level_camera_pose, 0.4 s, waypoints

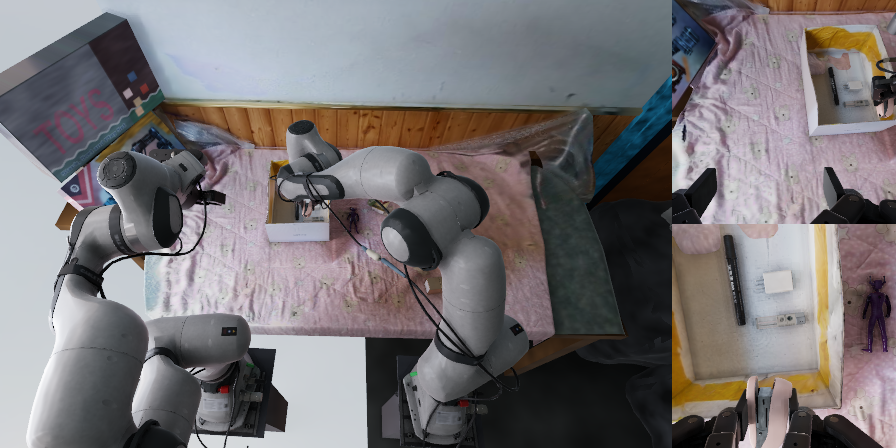R -89 986 714, 0 100 0, 100 0 -7, 34. L -345 759 563, 5 88 47, 100 -4 -5, 89. Camera 1157, 1 84 55, 100 -1 0
R478746429500600500600500493034 L414690391505588547600496495089

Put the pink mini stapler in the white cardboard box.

R466755432501600500600499504000 L414690391506588547600496495089
